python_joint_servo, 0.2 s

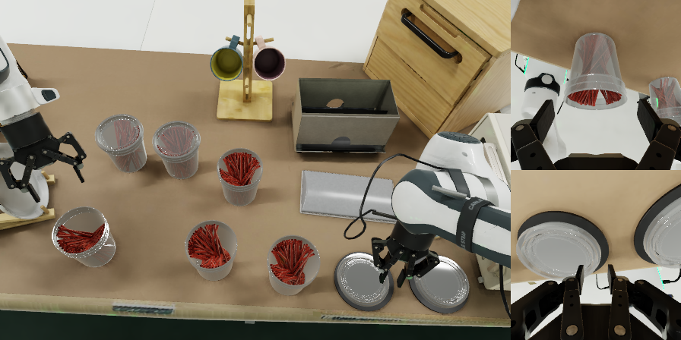R joints 26 -21 -19 -156 5 110 20, 246 -308 46, -45 10 -89, -21 -98 -1, 35. L joints -30 -2 37 -120 -13 81 -20, 364 392 153, -54 -35 -77, 55 -84 0, 88. Camera 2 6 857, 53 -1 -85, 3 -100 4
right.servo_j([0.448, -0.366, -0.331, -2.727, 0.086, 1.916, 0.351])
right.gripper.move(0.035)
left.servo_j([-0.523, -0.030, 0.652, -2.102, -0.235, 1.419, -0.357])
left.gripper.move(0.088)

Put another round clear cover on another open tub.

right.servo_j([0.457, -0.325, -0.330, -2.738, 0.093, 1.957, 0.340])
